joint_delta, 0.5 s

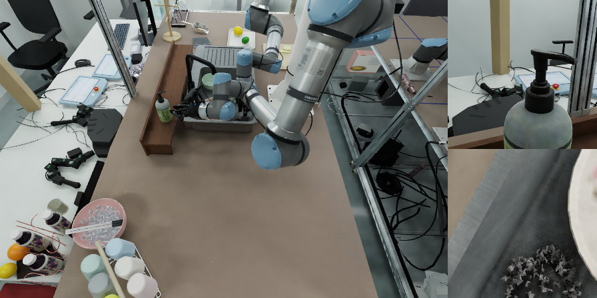R joints 15 -27 70 -76 105 53, 299 205 83, -4 23 -97, 48 -85 -22, 50. L joints -39 -115 -101 35 67 139, 646 317 204, 87 -35 -34, -37 -93 0, 29. Camera 378 1117 1003, 2 -58 -81, -100 -4 1

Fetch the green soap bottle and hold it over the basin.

R507462593444505496450 L500500500500500500501
